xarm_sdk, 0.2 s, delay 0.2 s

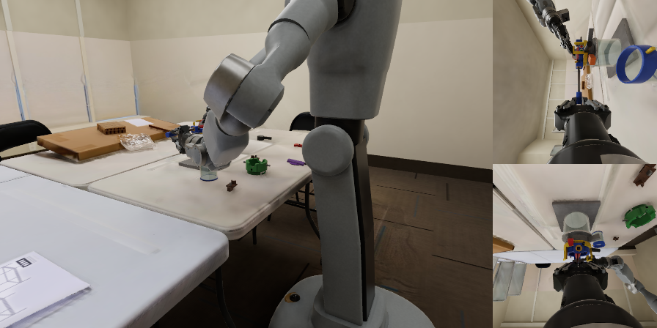R 520 2 171, 5 88 -48, -100 6 1, 4. L 522 174 152, 91 -42 0, 0 -2 -100, 18. Camera -246 975 371, 49 -82 -29, -86 -51 0
right.set_servo_cartesian([520.4, 2.2, 171.5, 179.3, 61.6, -93.9])
right.set_gripper_position(33)
left.set_servo_cartesian([521.9, 174.3, 152.5, -89.7, -0.8, -114.8])
left.set_gripper_position(150)

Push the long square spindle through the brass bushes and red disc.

right.set_servo_cartesian([520.2, 2.4, 171.5, 179.3, 61.6, -93.9])
right.set_gripper_position(22)
left.set_servo_cartesian([521.0, 166.8, 152.6, -89.6, -1.1, -115.2])
left.set_gripper_position(0)
